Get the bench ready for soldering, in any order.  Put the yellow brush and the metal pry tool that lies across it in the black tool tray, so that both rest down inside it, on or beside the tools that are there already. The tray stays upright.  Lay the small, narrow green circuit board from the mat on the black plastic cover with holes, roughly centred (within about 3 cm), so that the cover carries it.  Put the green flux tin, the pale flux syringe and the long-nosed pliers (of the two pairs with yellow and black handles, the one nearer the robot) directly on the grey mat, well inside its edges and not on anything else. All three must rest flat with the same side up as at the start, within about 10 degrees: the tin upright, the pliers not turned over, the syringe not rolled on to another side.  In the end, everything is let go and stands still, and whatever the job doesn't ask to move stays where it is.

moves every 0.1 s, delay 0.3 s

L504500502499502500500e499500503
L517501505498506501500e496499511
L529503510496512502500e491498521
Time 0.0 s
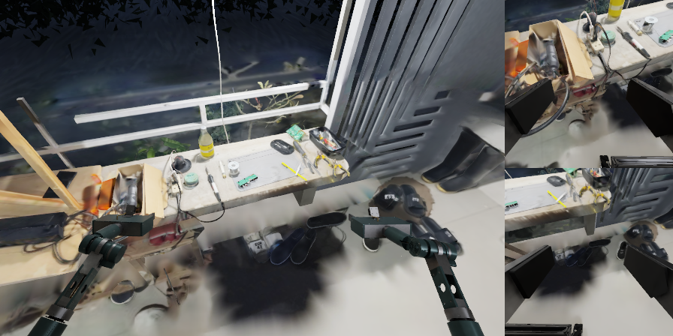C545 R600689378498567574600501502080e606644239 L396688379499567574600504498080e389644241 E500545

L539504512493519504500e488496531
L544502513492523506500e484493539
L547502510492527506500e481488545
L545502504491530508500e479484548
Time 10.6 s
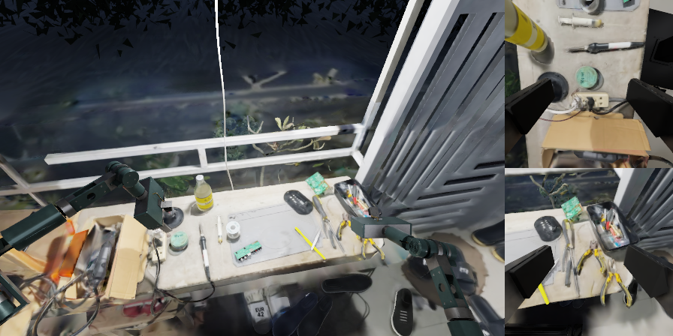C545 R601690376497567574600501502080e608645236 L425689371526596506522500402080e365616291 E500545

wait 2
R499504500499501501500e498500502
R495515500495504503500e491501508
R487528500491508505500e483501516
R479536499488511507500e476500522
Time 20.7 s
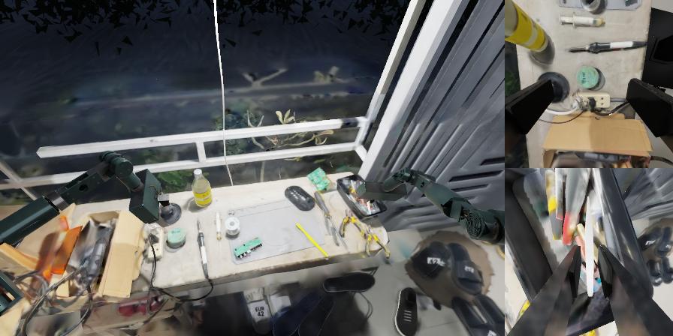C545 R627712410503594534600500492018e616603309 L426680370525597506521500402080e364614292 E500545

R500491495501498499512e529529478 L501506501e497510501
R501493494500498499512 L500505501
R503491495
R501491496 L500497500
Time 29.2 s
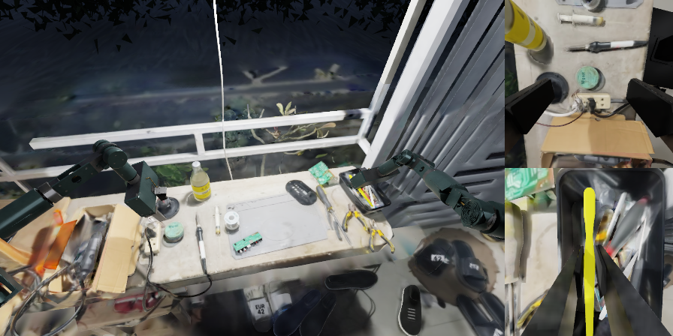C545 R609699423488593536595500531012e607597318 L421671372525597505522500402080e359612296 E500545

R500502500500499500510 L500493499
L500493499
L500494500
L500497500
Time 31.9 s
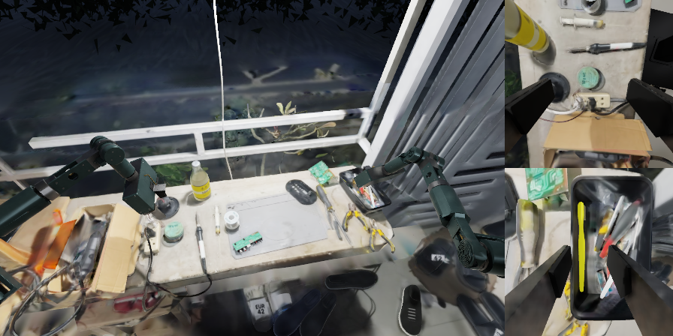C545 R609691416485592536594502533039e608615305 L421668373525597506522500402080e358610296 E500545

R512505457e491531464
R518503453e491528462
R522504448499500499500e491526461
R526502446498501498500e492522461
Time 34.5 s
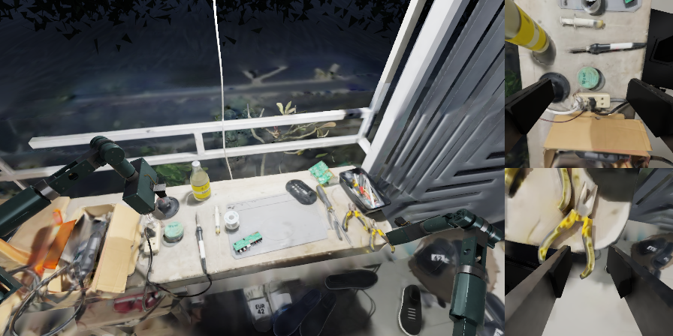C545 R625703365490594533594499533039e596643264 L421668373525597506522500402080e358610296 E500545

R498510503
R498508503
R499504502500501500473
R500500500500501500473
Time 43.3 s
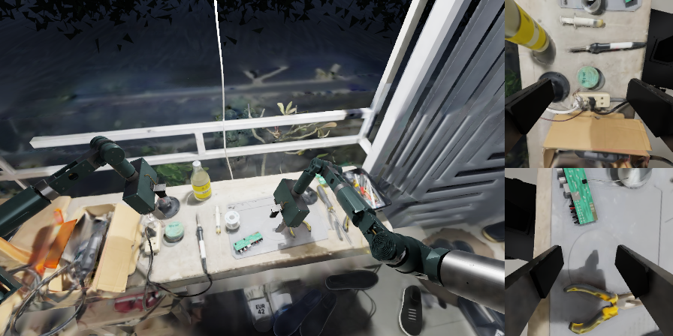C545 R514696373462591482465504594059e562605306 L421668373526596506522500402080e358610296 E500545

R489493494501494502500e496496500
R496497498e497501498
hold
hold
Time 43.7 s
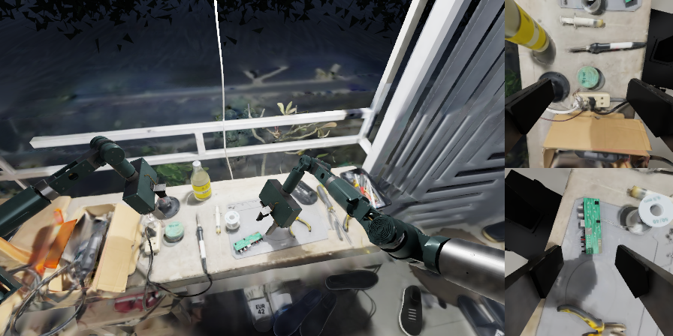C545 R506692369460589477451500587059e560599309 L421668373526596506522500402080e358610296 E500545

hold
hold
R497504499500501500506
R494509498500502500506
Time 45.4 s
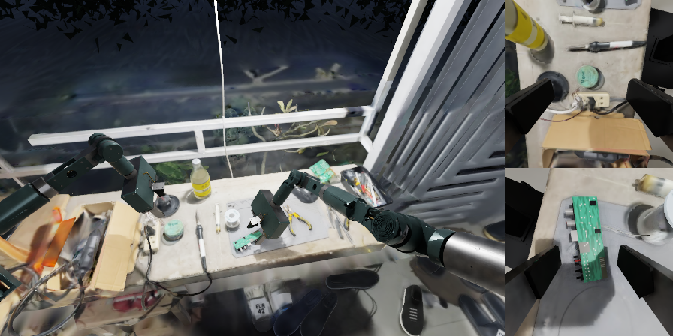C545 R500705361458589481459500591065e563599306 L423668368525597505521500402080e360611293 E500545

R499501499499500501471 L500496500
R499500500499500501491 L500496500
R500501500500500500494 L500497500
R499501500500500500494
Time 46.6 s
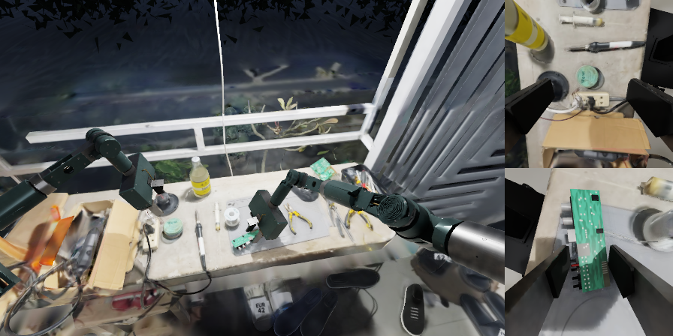C546 R496701359456588481461500592043e563592308 L421664369525597505519500402080e356610296 E500545

R506490504
R506490504
R506490504
R503495503
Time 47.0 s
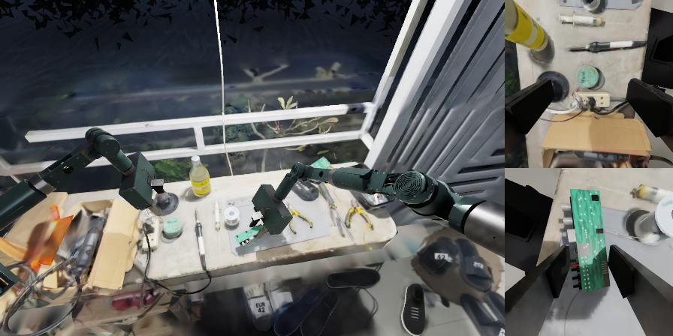C546 R500695360457588481461500592043e568582314 L421664369525597505519500402080e356610296 E500545

R500499502
hold
hold
R502501503501501500500e501500500
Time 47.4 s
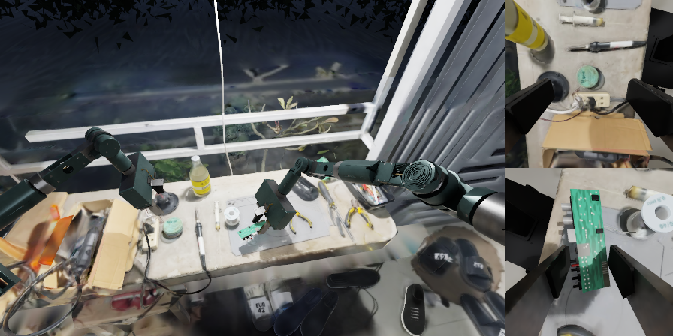C546 R501692361457588482461500592043e571579315 L421663369525597505519500402080e356610296 E500545

R511504511500505498500e503502500
R525507521499510496500e505508499
R536508532500515495500e509509500
R548509539500519494500e512513499
R558508545500522494500e513517498
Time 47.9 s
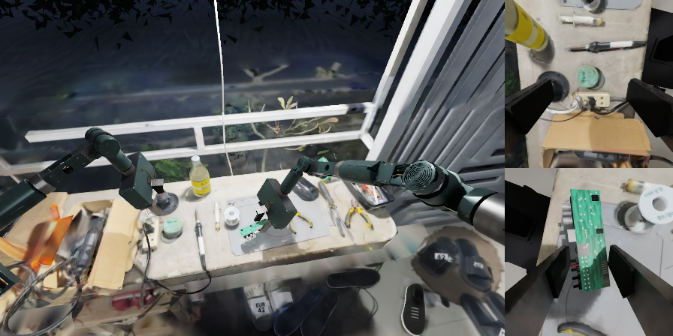C546 R506693366457589485469501595043e572581315 L421663369525597505519500402080e356610296 E500545

R566505549500525493500e515521496
R572502550501527492500e518522496
R575495551503528494500e520522495
R575489547504528495500e522522494
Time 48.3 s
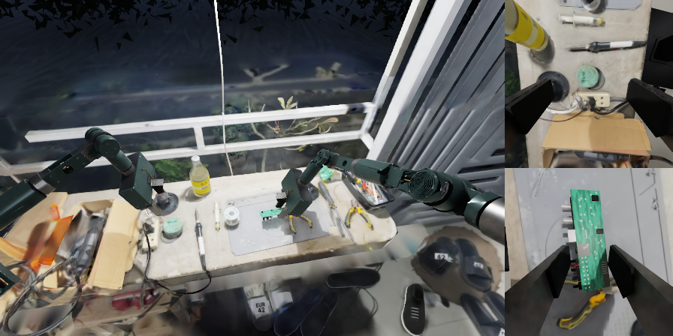C546 R530695385463593498503504600042e578586314 L421663369525597505519500402080e356610296 E500545

R574484542504527494500e522523492
R567476539506526496500e523523491
R557470533507524498500e524523488
R548467525508521499500e525521487
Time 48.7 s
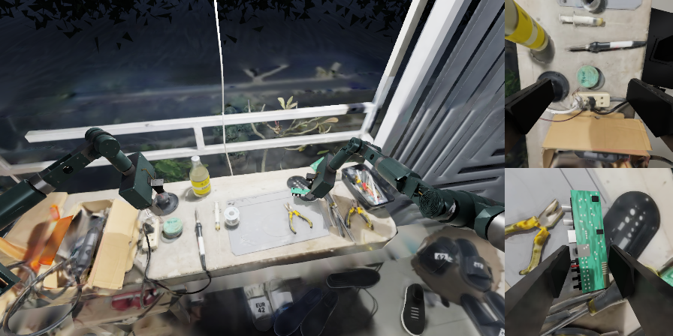C546 R562690405474595516546498589042e587596311 L421664369525597505519500402080e356610296 E500545

R534468516507518501500e525521485
R522467507506516502500e525519485 L500498500
R509468500506513502500e525521484
R498471492505510503500e524519483
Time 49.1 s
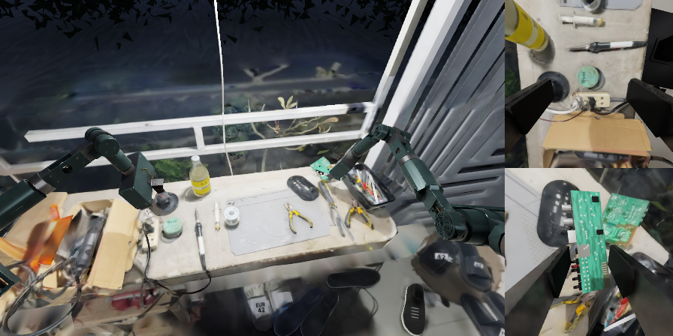C546 R581678415481593531570490571042e596604307 L421663369526597505519500402080e356609296 E500545

R489477484503507504500e524516484
R482480479502505504500e523514484
R478485474501504504500e520512485
R477490471500502504500e519511485
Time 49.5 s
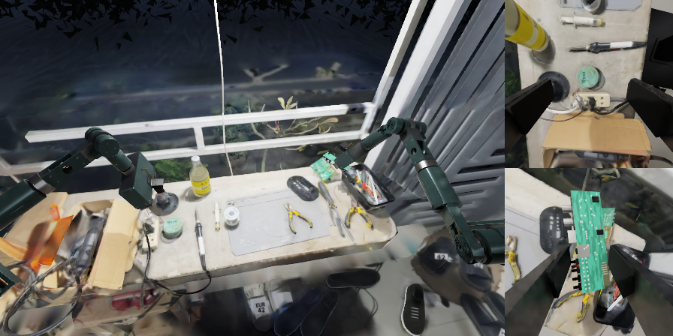C546 R581663413483589543584490554042e607613299 L421663369526597505519500402080e356610296 E500545

R477495469499501503500e517508487
R479496471499500503500e514507489
R483498475498499502500e511505491
R489499481498500501500e508503495
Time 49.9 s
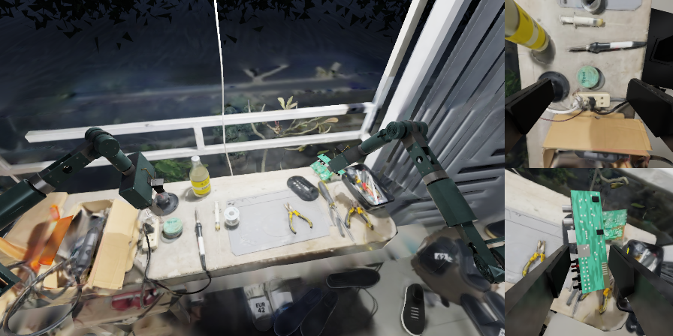C546 R572659402479588543586496551042e614617293 L421663369526597505519500402080e356610296 E500545

R494499489e505502496
R499500497e502502498
R500499500
hold
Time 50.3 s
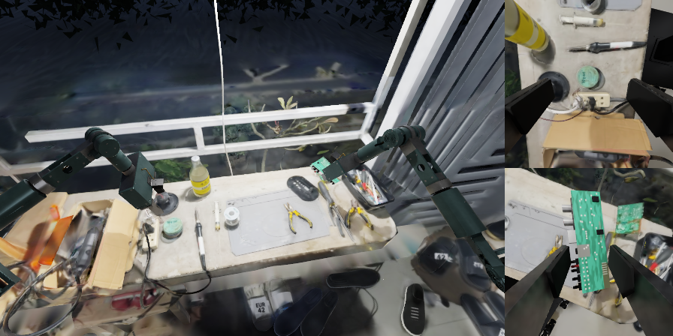C546 R565659393476588541586500551042e618619289 L421663369526597505519500402080e356610296 E500545

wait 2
R499504503
R498509505
R498511505
R497512505
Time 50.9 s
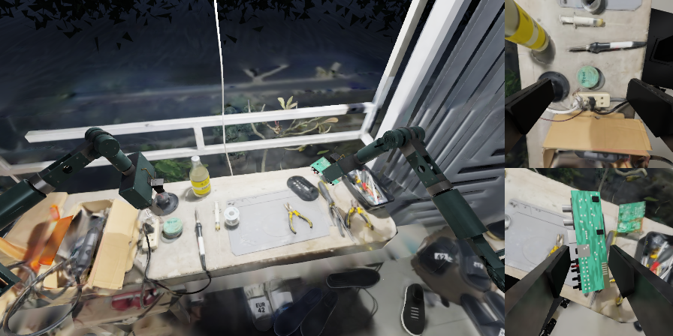C546 R565659392476588541586499551042e618619289 L421663369526597505519500402080e356610296 E500545

R496512505
R496511505
R497511505
R497511505
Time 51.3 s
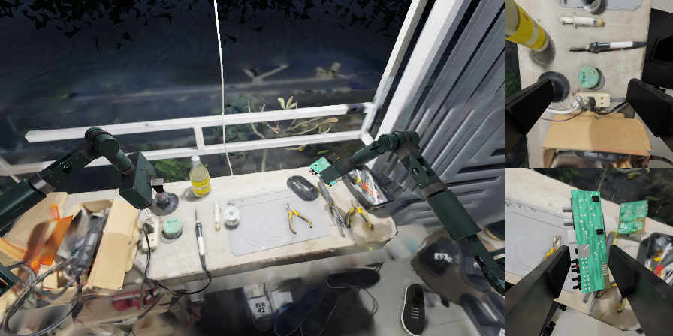C546 R564664395476588541586499551042e616620289 L421663369526597505519500402080e356610296 E500545

R497511505
R497512505
R497511505
R496511504
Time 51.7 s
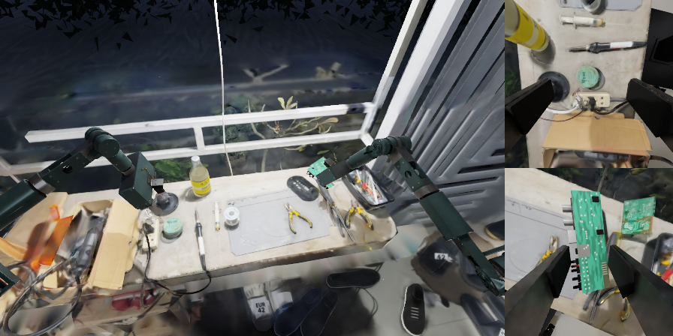C546 R563669397476588541586500551042e614620290 L421663369526597505519500402080e356610296 E500545

R496511505
R497511505
R497511505
R497511505
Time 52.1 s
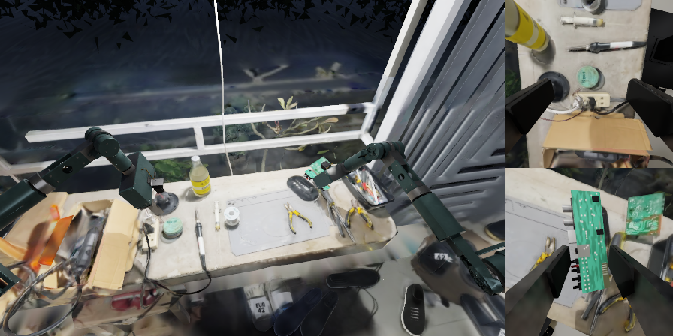C546 R561676399476588541586500551042e611621290 L421663369526597505519500402080e356610296 E500545

R496511505
R496511505
R496511505
R497511505
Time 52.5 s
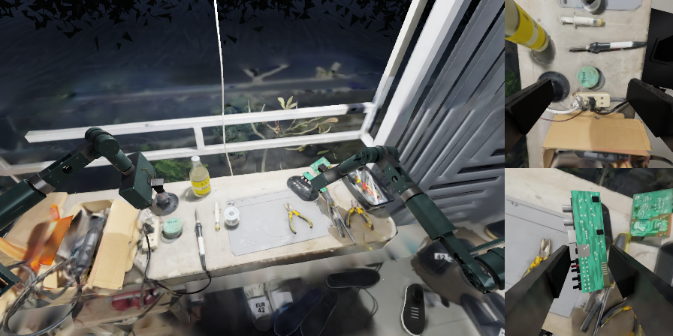C546 R560680401476588541586500551042e608621291 L421663369526597505519500402080e356610296 E500545

R497511505
R497512505
R496511505
R496511505
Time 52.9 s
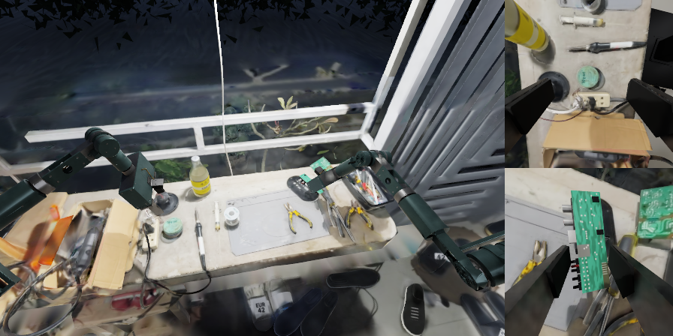C546 R559687403476588541586499551042e604620293 L421663369526597505519500402080e356610296 E500545

R497511505
R497511505
R496511506
R496511505
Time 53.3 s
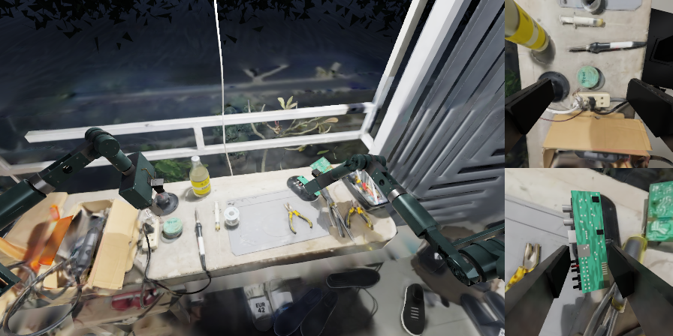C546 R558692406476588541586499551042e600619295 L421663369526597505519500402080e356610296 E500545

R496511505
R496511505500501501500
R496510506
R496510506
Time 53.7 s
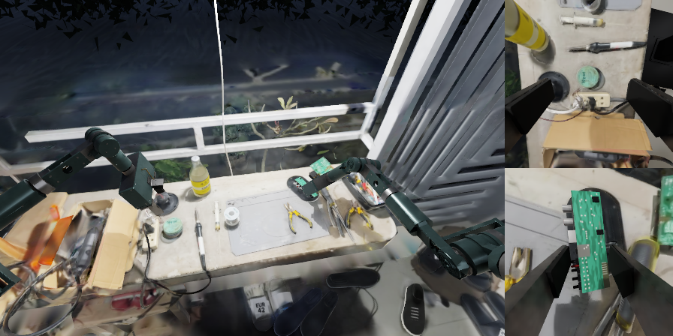C546 R556697408477588541586499551042e597616297 L421663369526597505519500402080e356610296 E500545

R496509504
R497506502
R499502501500500500514
R500500500500500500510
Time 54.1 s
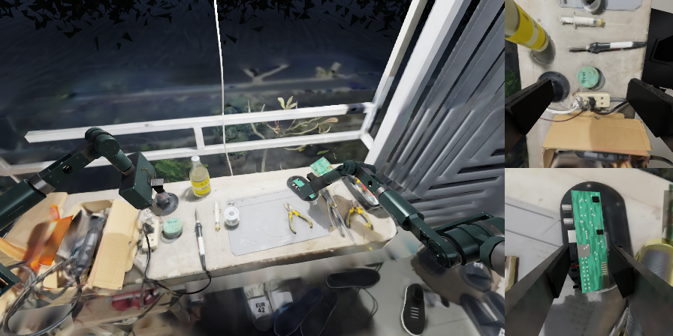C546 R555702411476588541587500550042e592613301 L421663369526597505519500402080e356610296 E500545

hold
hold
hold
hold
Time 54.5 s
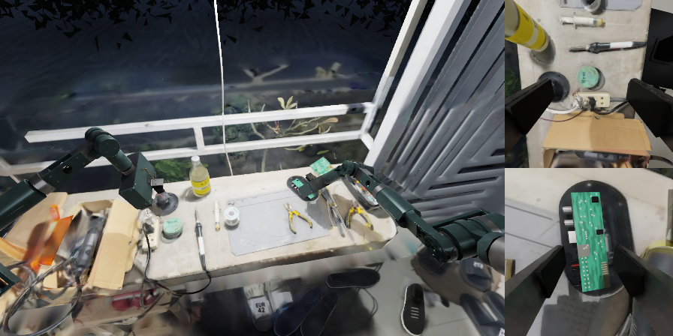C546 R555702411476588541587500550053e590611301 L421663369526597505519500402080e356610296 E500545

hold
R501495498
R502491496
R503489496
R504490495
R504490496500500500512
R504489496500500500512
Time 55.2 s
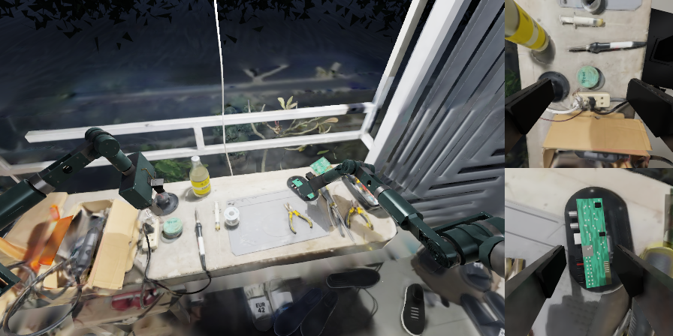C546 R554699410476588541587501550053e593614300 L421663369526597505519500402080e356610296 E500545

R504489495
R504490495
R504490495
R504490496
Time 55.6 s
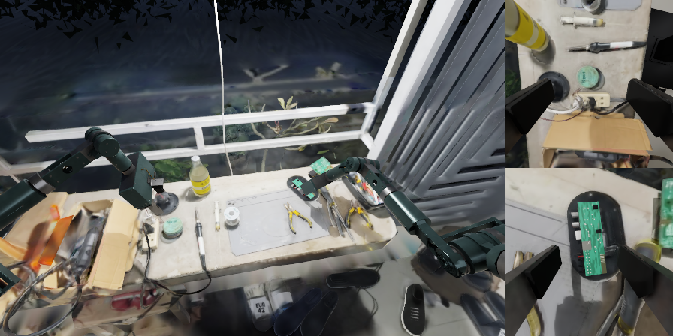C546 R556695408476588541586500550064e597617297 L421663369526597505519500402080e356610296 E500545

R502495498
hold
hold
hold
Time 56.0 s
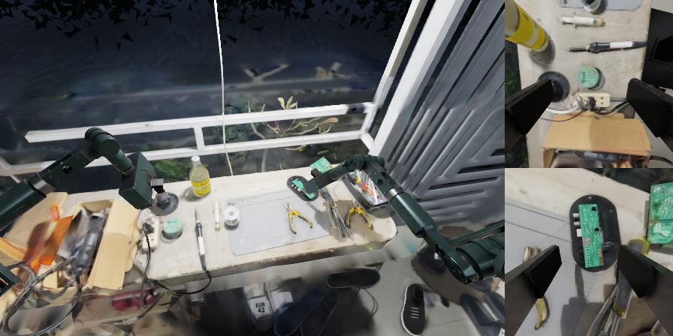C546 R557691406476588541586500550064e600619295 L421663369526597505519500402080e356610296 E500545

hold
L500505500
L501510501
L500513500
L500513500
L501513500
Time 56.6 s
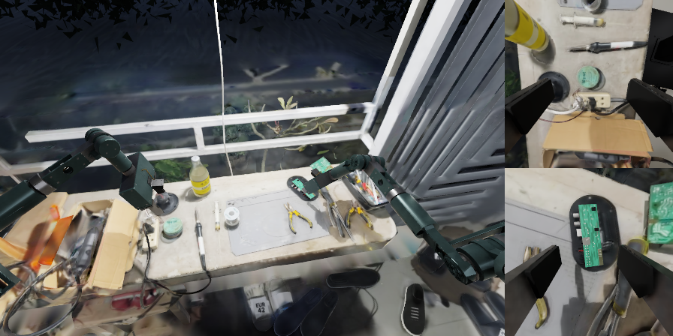C546 R557691406476588541586500550064e600619295 L421665370526596506519500402080e356610296 E500545

L501513500
L500514500
L500514500
L501513500
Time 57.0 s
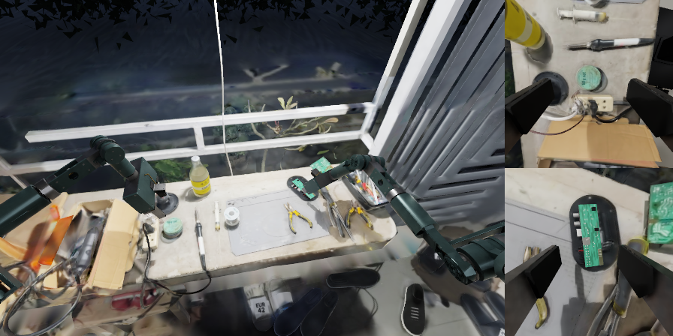C546 R557691406476588541587500550064e600619295 L421670370526596506519500402080e356612295 E500545

L501513500
L500513500
L500513500
L501513500
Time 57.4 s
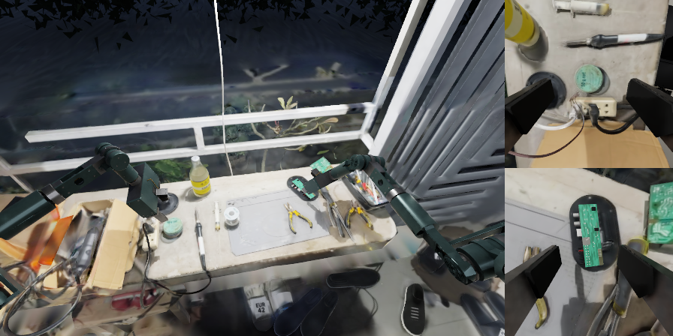C546 R557691406476588541587500550064e600619295 L421677370526596506520500402080e358614294 E500545

L501513500
L500513500
L500513500
L500508500
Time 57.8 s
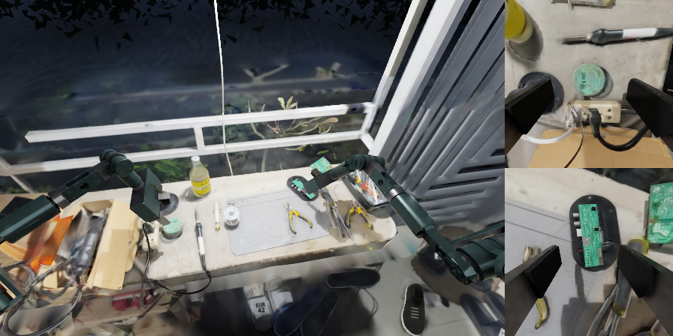C546 R557691406476588541587500550064e600619295 L421683371526596506520500402080e359615293 E500545

L501506500
L501508501
L500508500
L500507500
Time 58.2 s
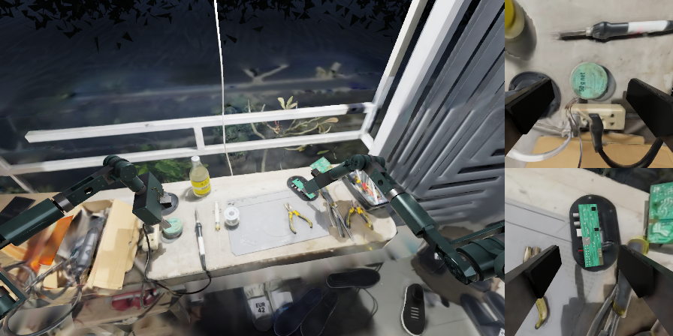C546 R557691406476588541587500550064e600619295 L421687371526596506520500402080e360617293 E500545

L501507500
L501507500
L500506500
L500505500
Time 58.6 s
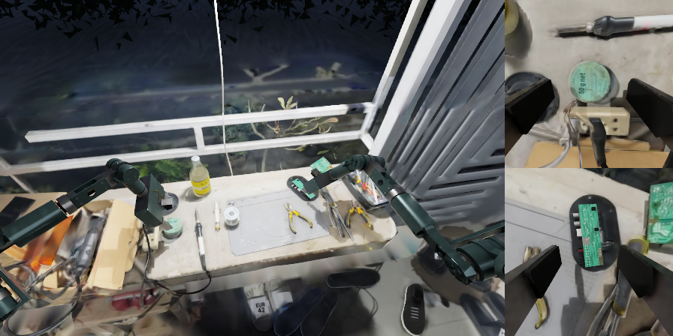C546 R557691406476588541587500550064e600619295 L421690371526596506520500402080e361617293 E500545

L500504500
L500504500
L500504500
L501504500
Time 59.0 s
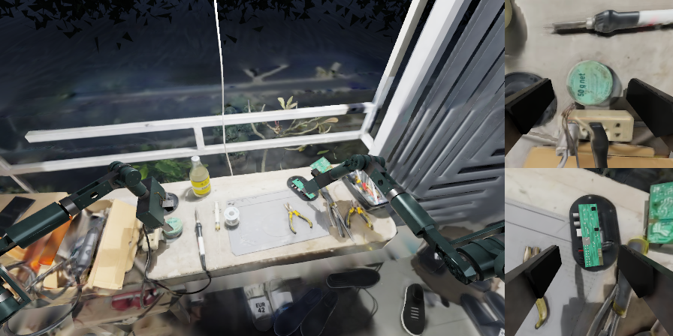C546 R557691406476588541587500550064e600619295 L421693371526596505520500402080e361618293 E500545

L501504500
hold
L500502500
L500503500
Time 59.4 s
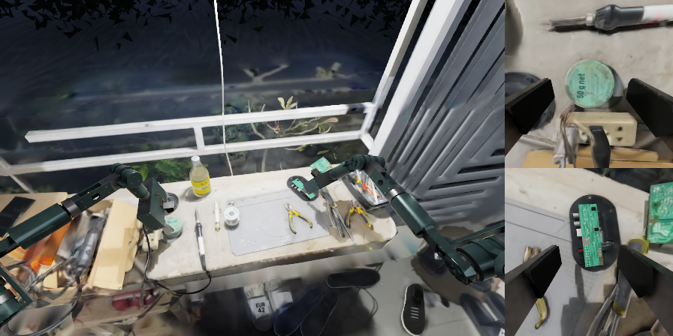C546 R557691406476588541587500550064e600619295 L422695371526596505520500402080e362618292 E500545

L500504500
L500504500
L500503500
L501503500
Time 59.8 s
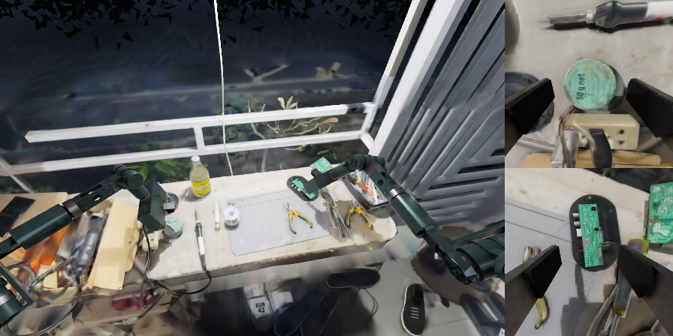C546 R557691406476588541587500550064e600619295 L422696371526596505520500402080e362619292 E500545

L501502500
hold
hold
hold
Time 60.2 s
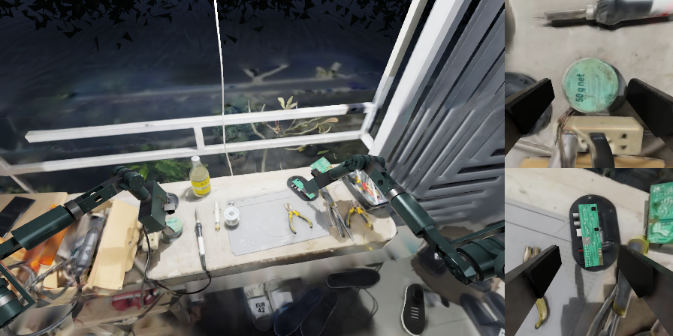C546 R557691406476588541587500550064e600619295 L422698371526596505520500402080e363619292 E500545

hold
L500504500
L500509500501500500500
L500510500
L500510499
L501508500
L500506500
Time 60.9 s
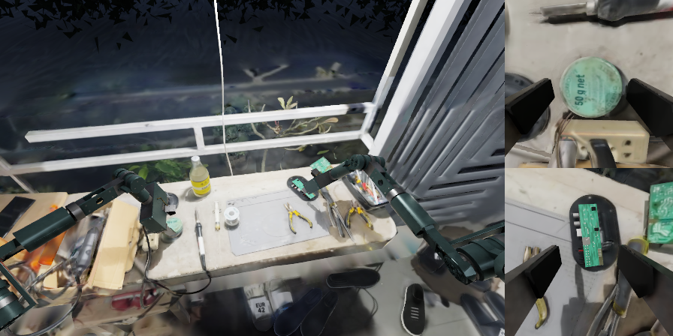C546 R557691406476588541587500550064e600619295 L422701372526596506520501402080e363620292 E500545

L500503500500500500487
L500500500500500500487
L500499500500500500494
L500499500500500500494
